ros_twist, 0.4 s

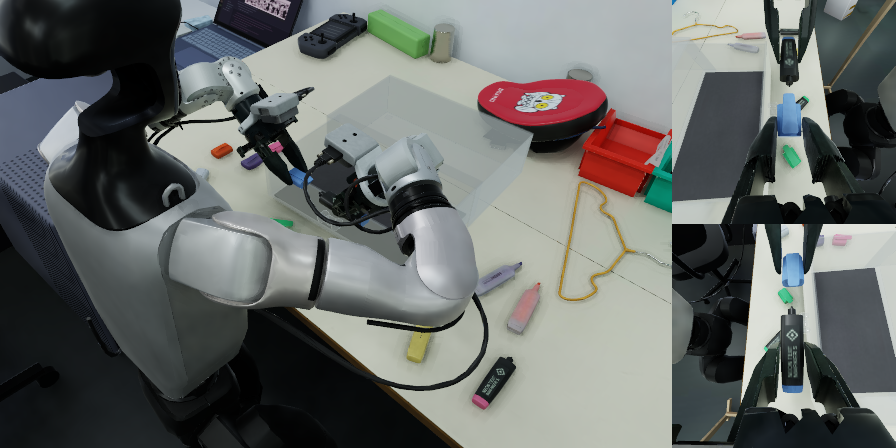R 258 -46 132, -2 63 -78, 100 1 -2, 24. L 260 56 133, 0 -79 -61, -100 -1 2, 25. Camera -181 -432 667, 53 48 -70, 68 -74 0

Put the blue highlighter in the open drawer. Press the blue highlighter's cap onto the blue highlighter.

right_twist: {linear: {x: 0.001, y: 0.022, z: 0.005}, angular: {x: 0.00, y: 0.00, z: 0.00}}
right_gripper: {position: 0.006}
left_twist: {linear: {x: -0.003, y: -0.022, z: -0.001}, angular: {x: 0.00, y: 0.00, z: 0.00}}
left_gripper: {position: 0.007}
